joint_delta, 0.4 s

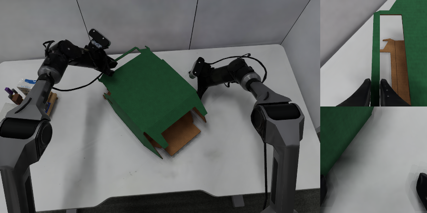R joints 2 141 -102 54 50 -101, 520 -150 18, 27 65 -71, 93 -37 0, 98. L joints -5 135 -118 -35 52 60, 560 126 120, 39 -51 -77, -79 -61 1, 9. Camera 12 -15 845, 45 -2 -89, -5 -100 0

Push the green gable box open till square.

R500503495497510502501 L499496509491489501513
